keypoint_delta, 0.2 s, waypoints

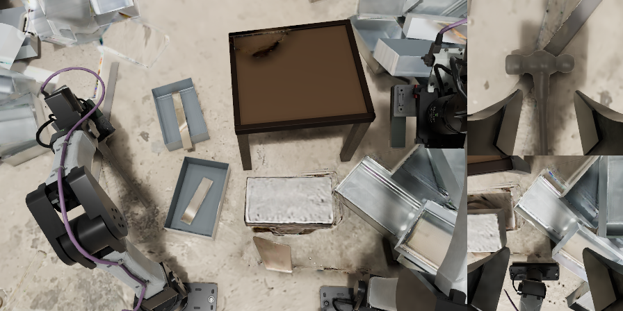R 278 568 272, 3 89 45, 100 0 -6, 87. L -462 785 430, -42 72 55, 79 -1 62, 61. Camera 884, -9 91 41, 100 10 0

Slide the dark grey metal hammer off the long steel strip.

L495508501489500495499498496
